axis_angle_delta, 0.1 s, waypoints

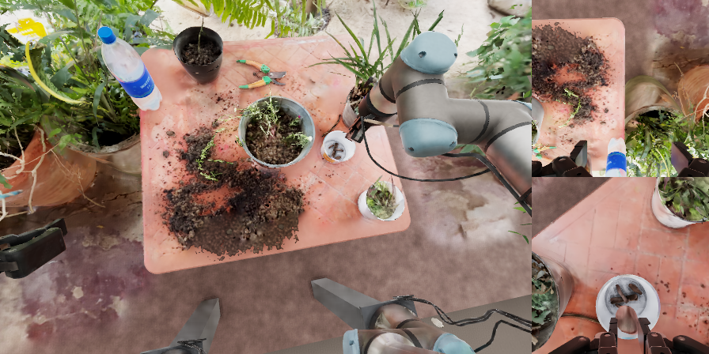R 561 -261 148, 0 1 -100, -79 61 0, 24. L 376 360 413, 45 1 -89, 3 100 2, 87. Camera 315 77 773, 24 -12 -96, -16 -98 8

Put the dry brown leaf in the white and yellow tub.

right position: -1.1 0.1 -0.2; rotation: 0.07 0.72 -0.70 0.1; gripper: 0.0
